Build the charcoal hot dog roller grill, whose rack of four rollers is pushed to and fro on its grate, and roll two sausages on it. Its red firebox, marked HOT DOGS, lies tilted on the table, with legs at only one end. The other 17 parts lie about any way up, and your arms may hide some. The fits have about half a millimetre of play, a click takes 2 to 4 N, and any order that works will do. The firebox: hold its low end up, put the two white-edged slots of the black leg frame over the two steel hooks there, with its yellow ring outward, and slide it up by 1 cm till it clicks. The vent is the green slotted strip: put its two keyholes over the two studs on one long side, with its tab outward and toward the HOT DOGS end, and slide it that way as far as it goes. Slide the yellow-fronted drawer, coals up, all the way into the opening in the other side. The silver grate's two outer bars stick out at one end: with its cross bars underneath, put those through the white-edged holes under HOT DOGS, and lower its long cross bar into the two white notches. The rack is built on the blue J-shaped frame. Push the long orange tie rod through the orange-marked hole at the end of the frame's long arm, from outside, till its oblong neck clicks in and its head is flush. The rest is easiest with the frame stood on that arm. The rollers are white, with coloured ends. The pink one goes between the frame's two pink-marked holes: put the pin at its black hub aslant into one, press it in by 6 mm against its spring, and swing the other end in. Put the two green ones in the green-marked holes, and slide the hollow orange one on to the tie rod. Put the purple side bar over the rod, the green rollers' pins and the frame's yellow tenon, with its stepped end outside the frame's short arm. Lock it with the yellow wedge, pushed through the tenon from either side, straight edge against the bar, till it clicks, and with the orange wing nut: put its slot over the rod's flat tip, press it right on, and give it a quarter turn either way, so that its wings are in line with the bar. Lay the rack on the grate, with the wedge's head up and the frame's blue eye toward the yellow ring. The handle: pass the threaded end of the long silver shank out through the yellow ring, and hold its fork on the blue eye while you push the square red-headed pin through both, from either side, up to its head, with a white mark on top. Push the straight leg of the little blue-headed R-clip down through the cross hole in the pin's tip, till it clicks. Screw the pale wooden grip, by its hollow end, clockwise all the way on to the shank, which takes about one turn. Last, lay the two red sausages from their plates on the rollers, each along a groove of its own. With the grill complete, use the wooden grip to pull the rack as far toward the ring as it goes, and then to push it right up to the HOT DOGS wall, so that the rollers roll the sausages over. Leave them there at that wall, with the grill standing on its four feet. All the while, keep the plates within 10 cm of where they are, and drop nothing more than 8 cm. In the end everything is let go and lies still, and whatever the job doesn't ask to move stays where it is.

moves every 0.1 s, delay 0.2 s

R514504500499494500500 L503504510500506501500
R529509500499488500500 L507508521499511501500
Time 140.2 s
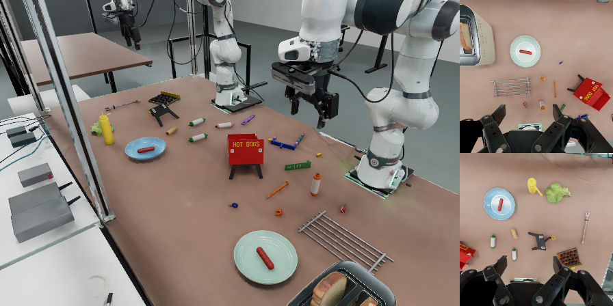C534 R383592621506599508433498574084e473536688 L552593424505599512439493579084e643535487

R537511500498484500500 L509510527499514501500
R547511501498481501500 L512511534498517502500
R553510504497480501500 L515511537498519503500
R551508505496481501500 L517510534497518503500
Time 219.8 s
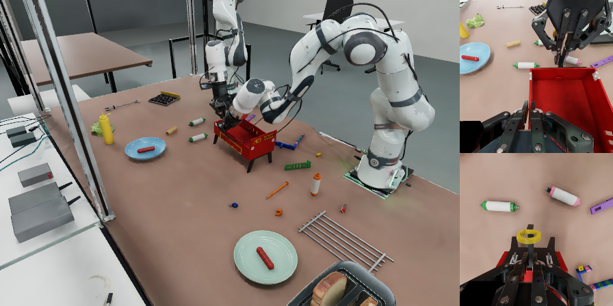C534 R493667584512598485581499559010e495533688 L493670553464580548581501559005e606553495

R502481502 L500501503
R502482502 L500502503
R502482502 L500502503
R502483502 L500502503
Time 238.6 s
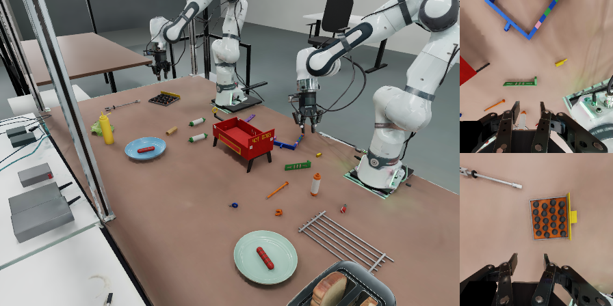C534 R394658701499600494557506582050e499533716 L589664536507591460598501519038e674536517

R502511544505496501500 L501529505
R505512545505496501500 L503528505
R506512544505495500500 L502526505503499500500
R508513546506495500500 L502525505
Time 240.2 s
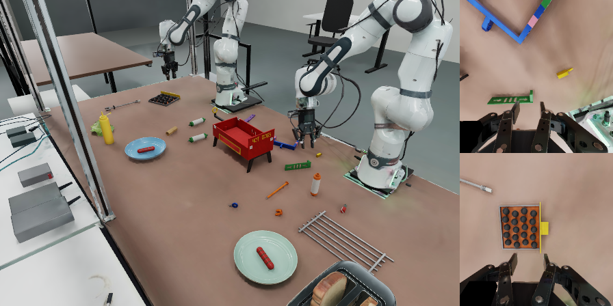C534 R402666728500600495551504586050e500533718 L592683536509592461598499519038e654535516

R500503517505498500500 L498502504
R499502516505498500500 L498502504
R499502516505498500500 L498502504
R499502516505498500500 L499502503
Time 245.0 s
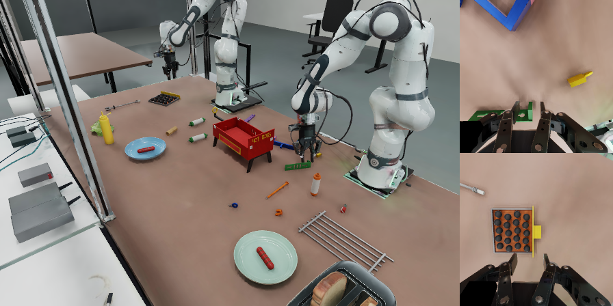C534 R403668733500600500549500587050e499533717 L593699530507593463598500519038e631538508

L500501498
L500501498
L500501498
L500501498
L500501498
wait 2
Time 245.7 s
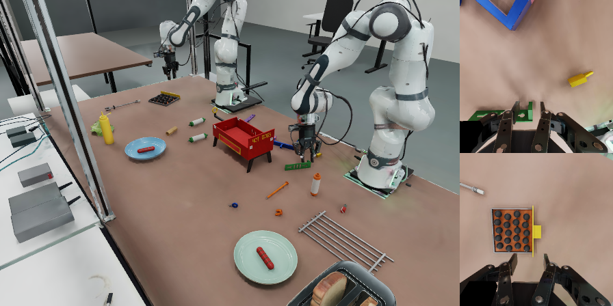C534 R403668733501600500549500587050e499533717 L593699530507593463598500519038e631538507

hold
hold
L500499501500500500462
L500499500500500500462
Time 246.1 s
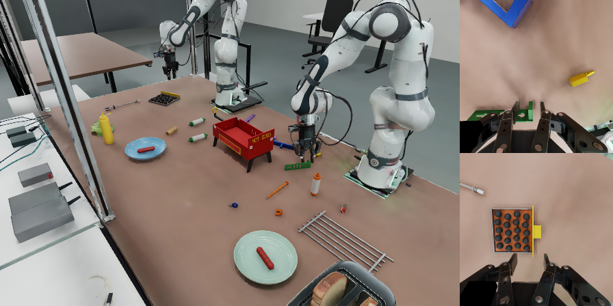C534 R403668733501600500549500587050e499533717 L593700530508593463598500519038e631538507

L500499500500500500464
L500499500500500500479
L500499500500500500493
L500499500500500500493
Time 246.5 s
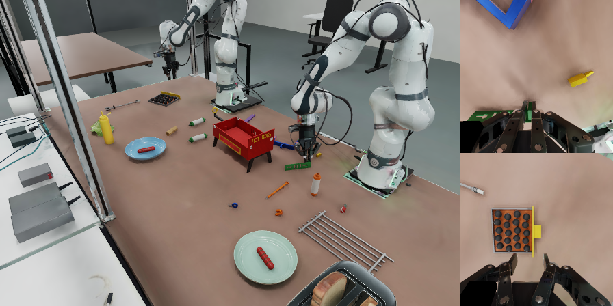C534 R403668733500600500549500587050e499533717 L593700530508593463598500519008e631538508

L500499500500500500493
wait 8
L498487498
L497474497499500501493
L492459493497500502493
L485447484494501504493
L480434475491501506493
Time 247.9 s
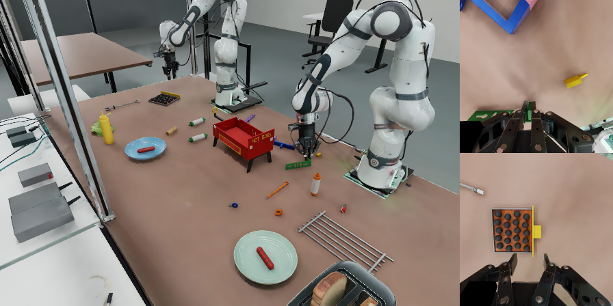C534 R403668733501600500549500587050e499533717 L594697532510593465598497521008e635537509

L479425473490501506493
L485418479492501505493
L490414487494501504493
L499414497498502502493
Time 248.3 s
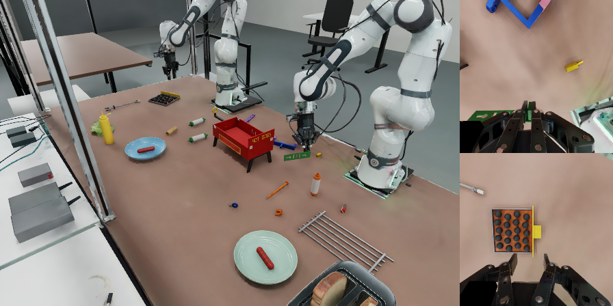C534 R403668733501600500549500587050e499533717 L589682528509592461598500522008e656535515

L507417505502502501493
L510428512505506499493
L510438517507509498493
L500455521508515497493
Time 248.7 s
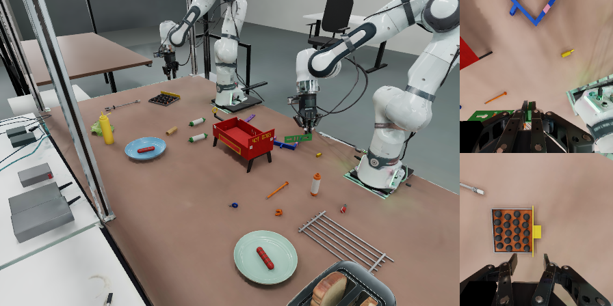C534 R403668733501600500549500587050e499533717 L588659528506591459598503521008e679537516

L491468524508519496493
L482480526508522495493
L476488528507524494493
L470493530507525495493
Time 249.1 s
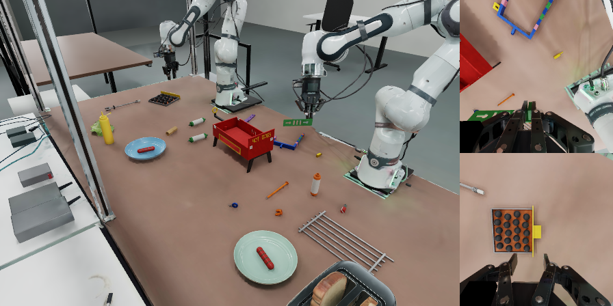C534 R403668733501600500549500587050e499533717 L587645534500594465600502505008e690540513

L467497532506526494493
L464500532505527495493
L462501531504527495493
L461502529502528496493
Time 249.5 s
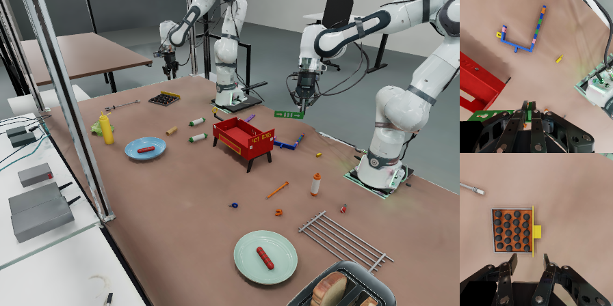C534 R403667733500600500549500587050e499533717 L580642543493596472598501479008e687538512

L460503529501528496493
L460504529501528497493
L459506529500527497493
L460507527499526498493
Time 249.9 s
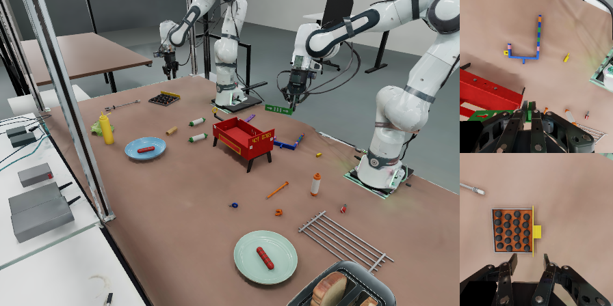C534 R403667733500600500549500587050e499533717 L570642552487597478588501453008e677536511

L461509526498526498493
L464513523498523498493
L467516521498521498493
L471528516498515499493
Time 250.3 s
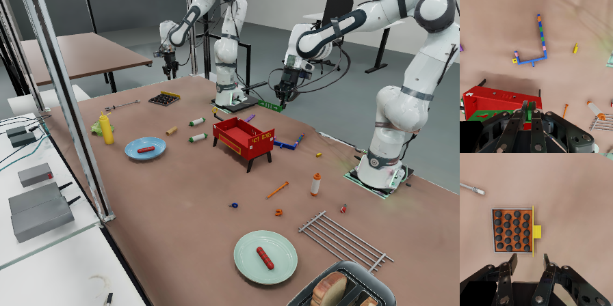C534 R403667733500600500549500587050e499533717 L560643560481597483573502431008e667534512

L475539512497512499493
L482534507498507498493
L488539504499503498493
L490542502
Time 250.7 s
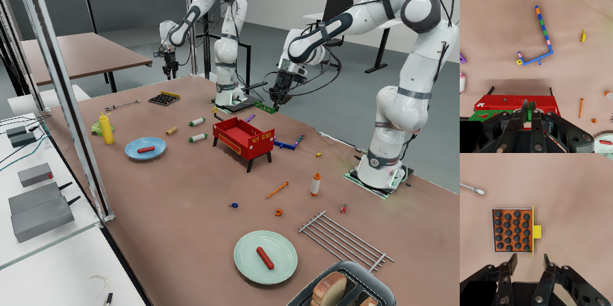C534 R403667733500600500549500587050e499533717 L554650565478596484560501420008e656534512

L491544499
L492547497
L494545495
L494540493
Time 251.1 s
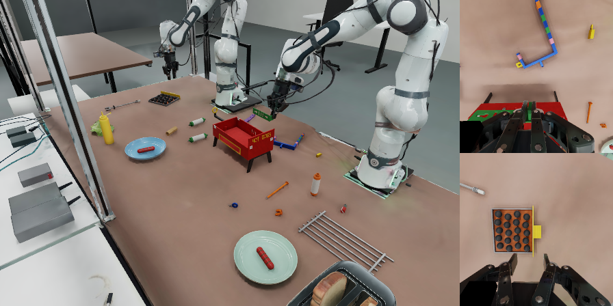C534 R403667733500600500549500587050e499533717 L552660566478596485558500419008e647535513

L494529493
L492523491
L490518489
L489515489499499500493
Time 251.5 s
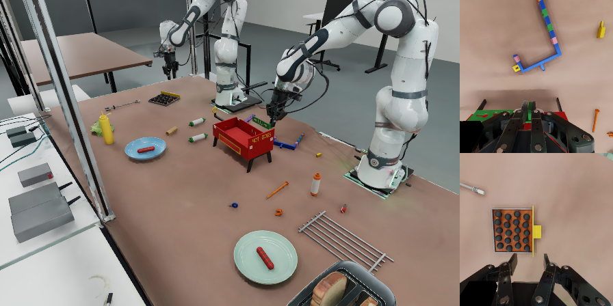C534 R403667733500600500549500587050e499533717 L552670566479597485558500419008e638537513

L489514489
L490513491
L489512491
L488511491
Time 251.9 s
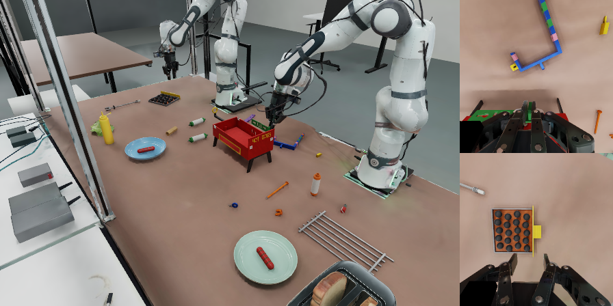C534 R403667733500600500549500587050e499533717 L551673565479597485558500419008e635538513

L487511491
L487510492
L488509493
L489507495
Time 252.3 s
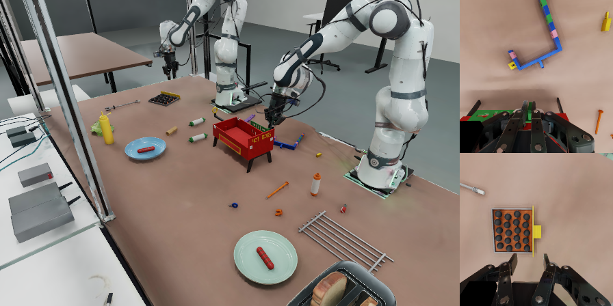C534 R403667733500600500549500587050e499533717 L550675563479597485558500418007e633538512

L490506496
L491506496
L491506496
L491506496
L491506496
L491506496
L491506496
L492505497
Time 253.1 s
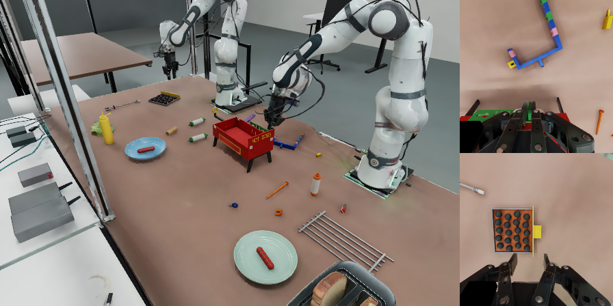C534 R403667733500600500549500587050e499533717 L549675563479597485558500419007e632538512

L494504498
L497502499
hold
hold
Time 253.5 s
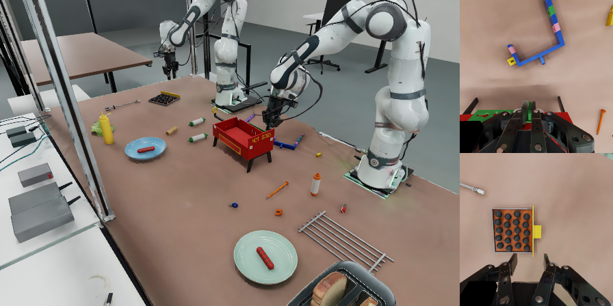C534 R403668733500600500549500587050e499533717 L547677562479597484559500419008e630539512

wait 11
L499499498501500500493
L497499497
L495499496502501501493
L493499494503501501493
L492499494503501502493
L492499493504502502493
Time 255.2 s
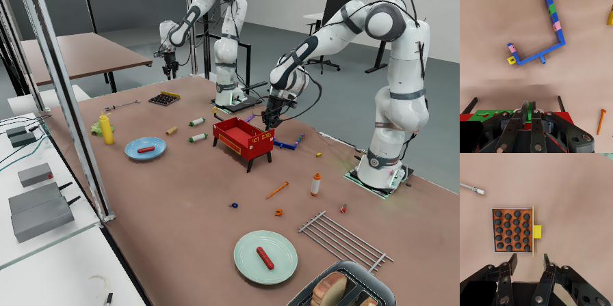C534 R403668733500600500549500587050e499533717 L547677561479597484559500420008e629539511

L494500494503502501493
L497500496502502501493
L500501496502503500493
L501501498502503500493
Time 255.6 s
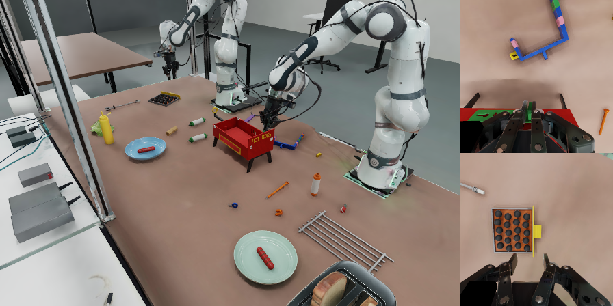C534 R403668733500600500549500587050e499533717 L544676560478597486560502420008e629539511

L501501498502503500493
L502501497
L502501497
L502502497
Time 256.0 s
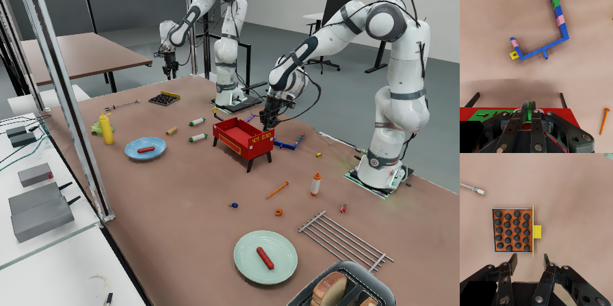C534 R403668733500600500549500587050e499533717 L544676560478597487560503420008e629539511

L502502497
L502502497
L502502497
L502502497
L502501496
L503501497
L503499498
L502498500
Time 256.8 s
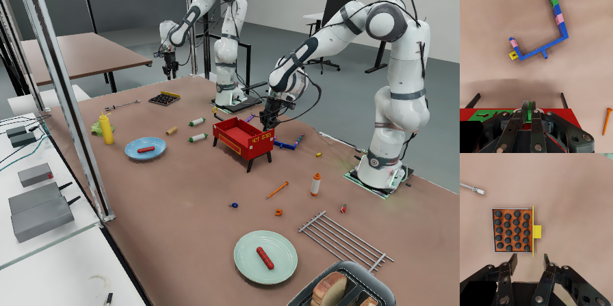C534 R403668733500600500549500587050e499533717 L544677560478597488558504419008e629539510

L502498500
L502498500
L502498500
L502498500
L502498500
L502498500
L502498500
L502498500
L502499501
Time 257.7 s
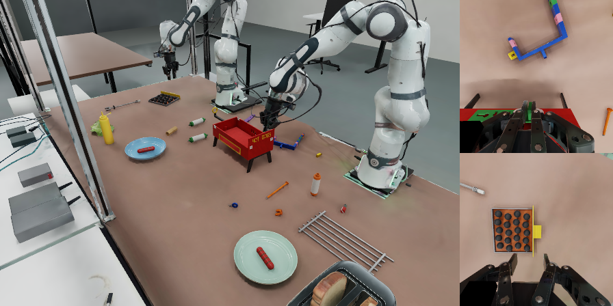C534 R403668733500600500549500587050e499533717 L544677560477597488558504418008e629539510

hold
hold
hold
hold
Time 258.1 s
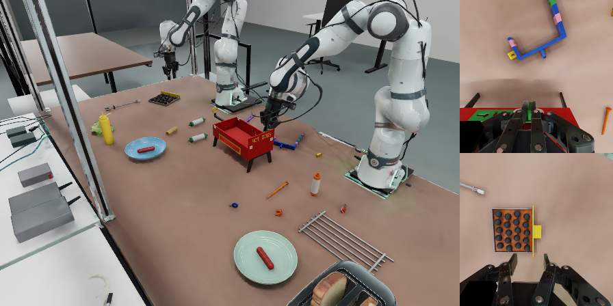C534 R403668733500600500549500587050e499533717 L544677559477597488558504419008e630539510

L500501501
L499501500
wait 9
L499501501
L498501502
L498501501
L498501502
L498501502
L499501502
L499501502
L499501502
L499501502
L499501502
L499501502
L499501502
L499501502
L499501502
L499501502
L499501502
L499501502
L499501502
hold
hold
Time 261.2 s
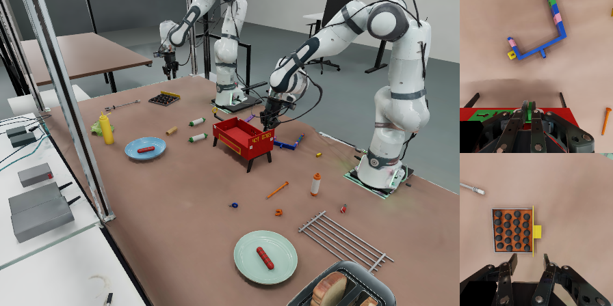C534 R403668733500600500549500587050e499533717 L544677559478597488558504419008e630539510

hold
hold
hold
L500499498
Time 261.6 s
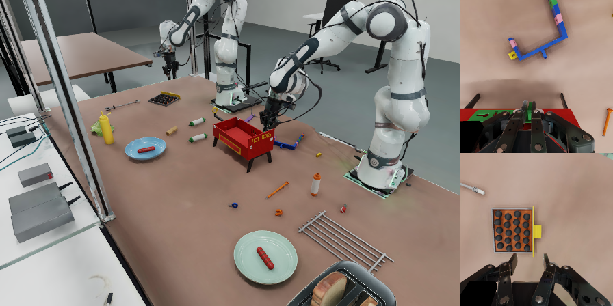C534 R403668733500600500549500587050e499533717 L544677559478597489558504419008e629539510

L500499498
L500499498
L500499498
L500499498
L500499498
hold
hold
hold
hold
hold
hold
hold
hold
hold
hold
L501499498
L501499498
L501499498
L501499498
L501499498
L501499498
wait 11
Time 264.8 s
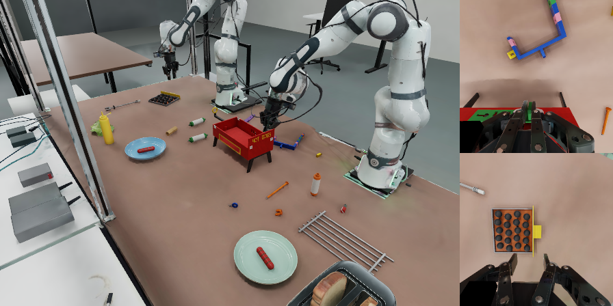C534 R403668733500600500549500587050e499533717 L544677559478597488558504419008e630539510

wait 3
L498500501
L497500500
L497500500
L497500500
L497500501
L497500501
L497500501
L497500501
L497500501
L497500501
L497500502
L497500502
L497500502
L497500502
L498500502
L498500502
L498500501
L498501501
L498501501
L498501501
L498501501
L498501501
L498501501
L498501501
L498501501
L498501501
L498501501
hold
L498501499
L497501499
L497501499
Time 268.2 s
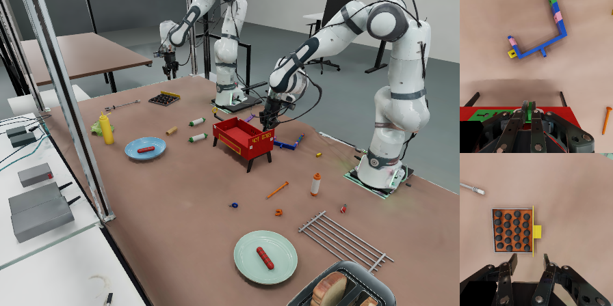C534 R403668733500600500549500587050e499533717 L543677559478597489558504419008e629539510

L497501499
hold
hold
hold
hold
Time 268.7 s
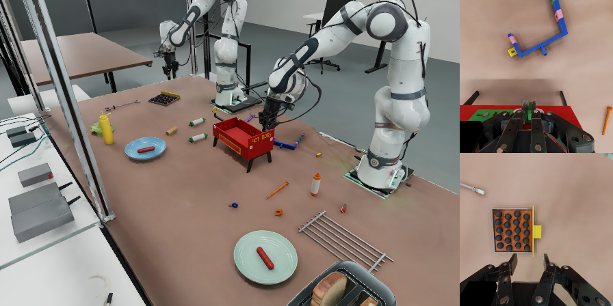C534 R403668733500600500549500587050e499533717 L542677558478597489559504419008e629539510

hold
L502501501
L502501501
L502501501
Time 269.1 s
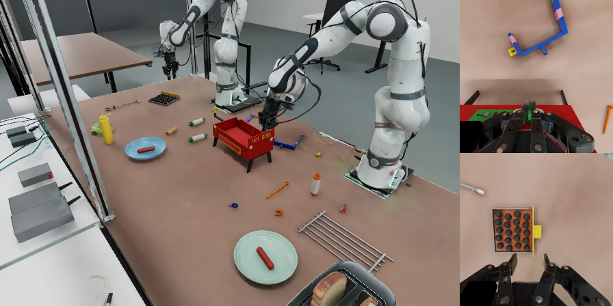C534 R403668733500600500549500587050e499533717 L542677558477597489558504419008e629539510

L502501501
L502501501
L502501501
L502501501
L502501501
L502501501
L502501501
L502501501
L502501500
L502501500
L502501500
L502501500
L502501500
L502501500
L502501500
L501501500
L500501499
hold
hold
hold
hold
hold
L500500499
hold
hold
hold
hold
hold
L500499499
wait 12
L499499499
L499499499
L499498498
L500498498
L500498497
L501498496
L502498495
L503498494
L503498493
L504498493
L504497492
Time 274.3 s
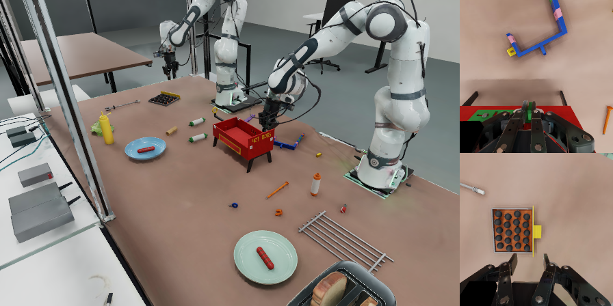C534 R403668733500600500549500587050e499533717 L542677558478597488558503419007e628539510

L505497491
L506497490
L506497490
L507497489
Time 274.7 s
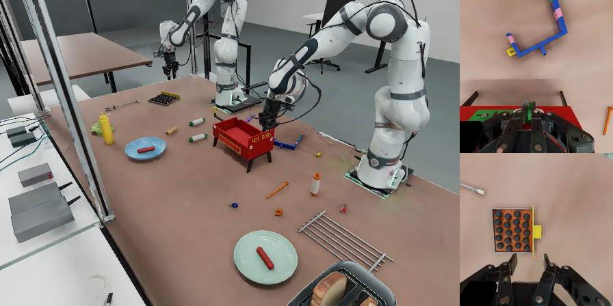C534 R403668733500600500549500587050e499533717 L542678558478597489558504419007e629539510

L507497488
L508498488
L508498487
L508498487
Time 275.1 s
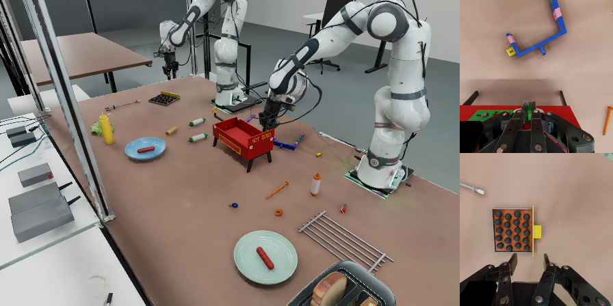C534 R403668733500600500549500587050e499533717 L543677557477597489558505419008e629539510

L508498488
L508498488
L507499489
L507499490
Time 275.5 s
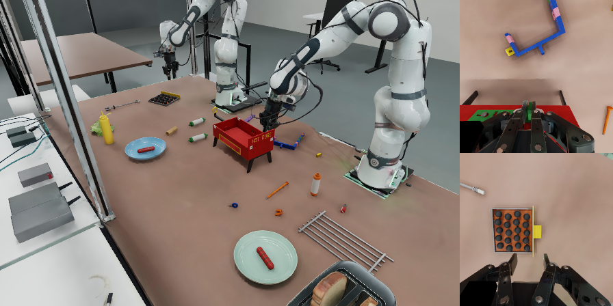C534 R403668733500600500549500587050e499533717 L543677557477597489558505418008e630539509

L507499490
L507499490
L507499490
L506499491
L504499494
L502499498
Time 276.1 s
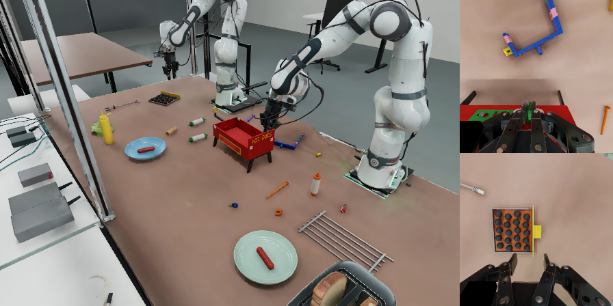C534 R403668733500600500549500587050e499533717 L544677555477597489558504419008e631538509

hold
hold
L499499501
L499499501
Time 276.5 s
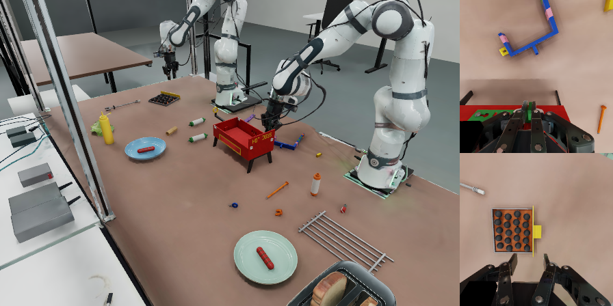C534 R403668733500600500549500587050e499533717 L545677554478597488558504419008e632538509

L499499501
L499499501
L499499501
hold
L499499501
hold
hold
hold
hold
L499499501
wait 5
L499499501499500501515
L499499501499500501515
L499499501499500501515
hold
